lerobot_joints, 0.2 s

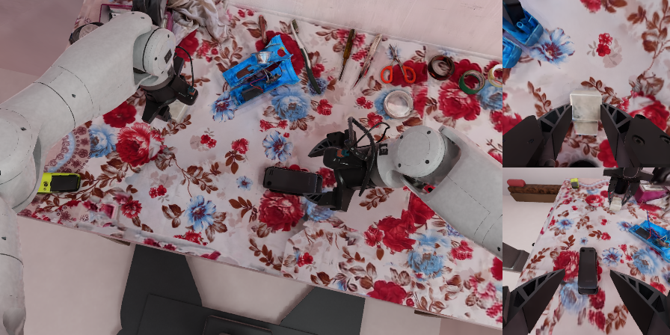R joints -5 -44 -31 -85 51 1 42, 409 -85 92, -5 64 -77, 100 7 -1, 75. L joints 18 -60 10 -49 -7 7 -64, 508 235 16, -2 -7 -100, -98 20 1, 43. Camera 160 -19 997, 25 6 -97, 22 -97 0
{"right_j1.pos": -5.0, "right_j2.pos": -44.2, "right_j3.pos": -31.0, "right_j4.pos": -84.6, "right_j5.pos": 51.2, "right_j6.pos": 0.9, "right_j7.pos": 41.7, "right_grip.pos": 84, "left_j1.pos": 18.4, "left_j2.pos": -60.1, "left_j3.pos": 9.8, "left_j4.pos": -49.1, "left_j5.pos": -7.4, "left_j6.pos": 6.7, "left_j7.pos": -64.2, "left_grip.pos": 48}

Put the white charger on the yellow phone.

{"right_j1.pos": -5.0, "right_j2.pos": -44.2, "right_j3.pos": -31.0, "right_j4.pos": -84.6, "right_j5.pos": 51.2, "right_j6.pos": 0.9, "right_j7.pos": 41.7, "right_grip.pos": 85, "left_j1.pos": 15.5, "left_j2.pos": -54.3, "left_j3.pos": 9.5, "left_j4.pos": -58.7, "left_j5.pos": -7.7, "left_j6.pos": 11.2, "left_j7.pos": -65.6, "left_grip.pos": 36}
